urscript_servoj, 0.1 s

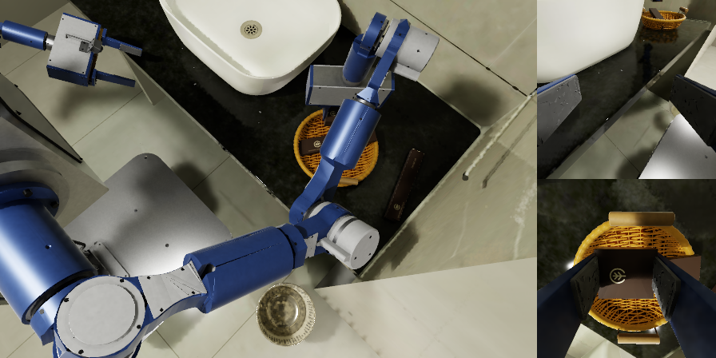R joints -32 73 63 -65 38 108 -24, 607 -285 111, 9 8 -99, 67 -74 0, 41. L joints -50 -52 134 -146 19 29 -15, 362 173 82, 61 -68 -42, -74 -67 0, 86. Torso joints 489. Base. Camera 216 -459 820, 23 23 -95, 71 -71 0
servoj([-0.5584, 1.2738, 1.1040, -1.1423, 0.6590, 1.8890, -0.4160]) # right
rq_move(134) # right
servoj([-0.8736, -0.8997, 2.3388, -2.5504, 0.3362, 0.5007, -0.2598]) # left
rq_move(0) # left
set_torso([0.489])
set_base([0.000, 0.000, 0.0000])

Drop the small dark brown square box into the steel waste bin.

servoj([-0.6247, 1.2429, 1.1057, -1.3394, 0.6877, 2.0359, -0.2199]) # right
rq_move(255) # right
set_base([0.000, 0.000, 0.0005])
